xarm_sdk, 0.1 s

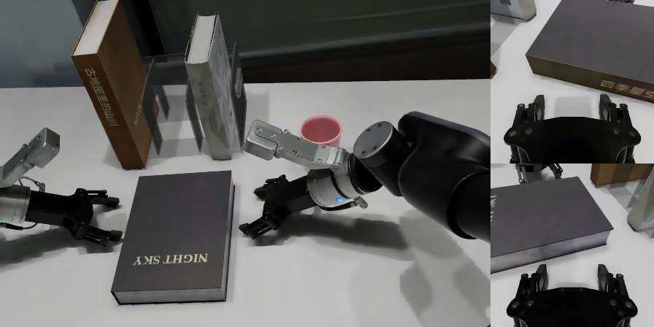R 504 -66 18, 16 78 -60, 98 -21 0, 67. L 486 171 17, 28 -75 -60, -94 -35 0, 66. Camera -12 -214 675, 67 19 -71, 12 -98 -15
right.set_servo_cartesian([504.3, -65.8, 17.9, -179.9, -53.1, 78.0])
right.set_gripper_position(849)
left.set_servo_cartesian([486.5, 171.0, 16.9, 179.7, -53.0, -69.2])
left.set_gripper_position(834)

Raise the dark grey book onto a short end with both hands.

right.set_servo_cartesian([501.4, -50.7, 18.1, -179.8, -53.1, 78.2])
right.set_gripper_position(845)
left.set_servo_cartesian([486.2, 155.4, 17.8, 179.5, -53.1, -69.4])
left.set_gripper_position(850)
